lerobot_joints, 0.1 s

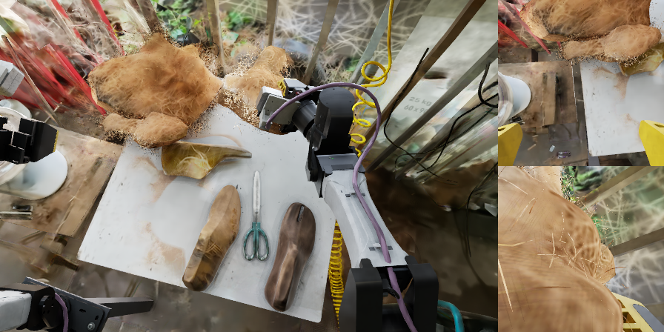R joints 22 129 98 16 -24 -66, 573 -9 193, 67 70 -24, 50 -19 84, 9. L joints 12 77 97 -81 6 10, 282 353 308, 49 0 -87, 0 -100 0, 94. Camera 158 -73 762, 36 12 -93, 31 -95 0
{"right_j1.pos": 21.8, "right_j2.pos": 128.5, "right_j3.pos": 97.7, "right_j4.pos": 16.0, "right_j5.pos": -23.8, "right_j6.pos": -66.3, "right_grip.pos": 10, "left_j1.pos": 12.3, "left_j2.pos": 77.3, "left_j3.pos": 97.3, "left_j4.pos": -81.4, "left_j5.pos": 6.2, "left_j6.pos": 10.5, "left_grip.pos": 100}

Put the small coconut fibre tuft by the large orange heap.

{"right_j1.pos": 20.8, "right_j2.pos": 137.3, "right_j3.pos": 104.0, "right_j4.pos": 17.1, "right_j5.pos": -27.8, "right_j6.pos": -67.3, "right_grip.pos": 0, "left_j1.pos": 12.3, "left_j2.pos": 77.3, "left_j3.pos": 97.3, "left_j4.pos": -81.4, "left_j5.pos": 6.2, "left_j6.pos": 10.5, "left_grip.pos": 100}
